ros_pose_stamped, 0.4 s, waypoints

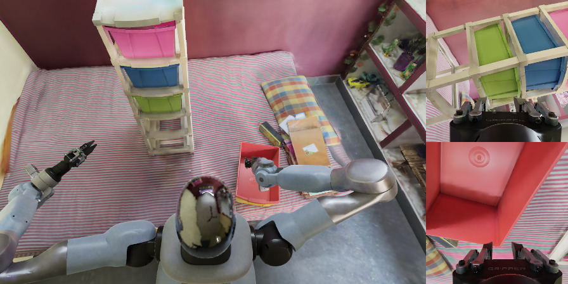R 444 -220 234, 66 8 -75, -15 99 -3, 31. L 397 474 454, 76 -65 0, -17 -20 97, 43. Camera -111 -1 1313, 52 -3 -86, -1 -100 2
right_pose: {position: {x: 0.4440, y: -0.2203, z: 0.2336}, orientation: {x: -0.074, y: 0.933, z: 0.014, w: 0.353}}
right_gripper: {position: 0.0311}
left_pose: {position: {x: 0.3969, y: 0.4745, z: 0.4535}, orientation: {x: 0.676, y: 0.211, z: 0.378, w: 0.596}}
left_gripper: {position: 0.0429}

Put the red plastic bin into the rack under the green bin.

right_pose: {position: {x: 0.3619, y: -0.3495, z: 0.2022}, orientation: {x: 0.043, y: 0.961, z: 0.056, w: 0.269}}
right_gripper: {position: 0.0310}
left_pose: {position: {x: 0.3969, y: 0.4745, z: 0.4536}, orientation: {x: 0.676, y: 0.211, z: 0.377, w: 0.596}}
left_gripper: {position: 0.0434}
